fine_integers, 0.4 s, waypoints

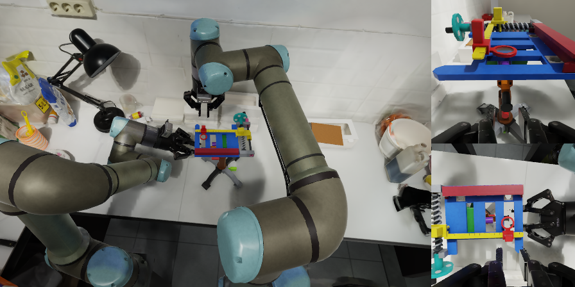R 488 25 377, -1 4 -100, -8 100 4, 24. L 447 56 200, 9 -87 -49, -100 -10 -2, 33. Camera -96 -38 1053, 56 2 -83, 6 -100 2
48782,2542,37688,1287,-31325,-565,2366,44724,5599,20016,16634,-15246,9853,3296

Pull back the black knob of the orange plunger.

48781,2540,37693,1280,-31325,-563,2312,44835,4428,19302,16647,-15245,9844,3286
